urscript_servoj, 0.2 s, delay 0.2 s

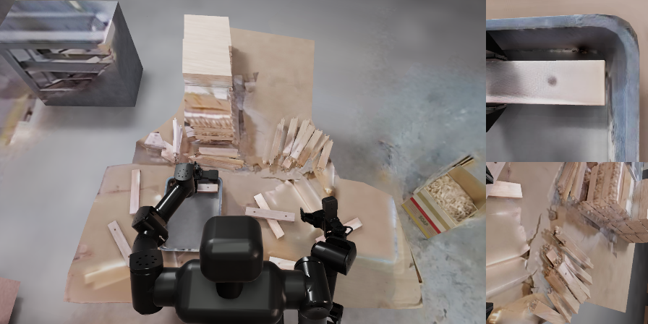R joints 26 -8 -25 -153 11 68 52, 361 -320 260, 79 25 -56, 30 -96 -1, 107. L joints -40 21 -52 -58 -41 26 -76, 525 216 26, 0 0 -100, -100 -1 0, 43. Camera -89 -27 1428, 48 0 -88, 2 -100 1
servoj([0.4489, -0.1393, -0.4386, -2.6701, 0.1922, 1.1928, 0.9000]) # right
rq_move(0) # right
servoj([-0.7003, 0.3634, -0.9000, -1.0038, -0.7094, 0.4589, -1.3276]) # left
rq_move(154) # left

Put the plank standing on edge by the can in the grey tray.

servoj([-0.6975, 0.3619, -0.8998, -0.9976, -0.7056, 0.4565, -1.3235]) # left
rq_move(184) # left
